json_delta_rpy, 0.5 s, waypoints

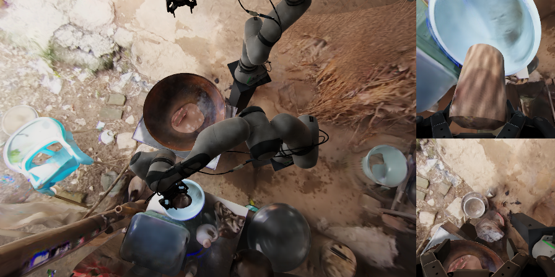R 307 -561 501, 0 0 -100, -99 11 0, 89. L 653 343 368, -23 68 -69, -91 -40 -9, 78. Camera 493 289 1413, -7 -19 -98, -93 36 0

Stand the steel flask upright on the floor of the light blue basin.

{"right": {"position": {"x": -0.1, "y": -0.1, "z": 0.2}, "rotation": {"roll": 0.1, "pitch": 0.1, "yaw": 0.0}}, "left": {"position": {"x": 0.2, "y": -1.3, "z": -82.1}, "rotation": {"roll": -0.6, "pitch": 1.3, "yaw": 1.7}, "grip": 0.43}}
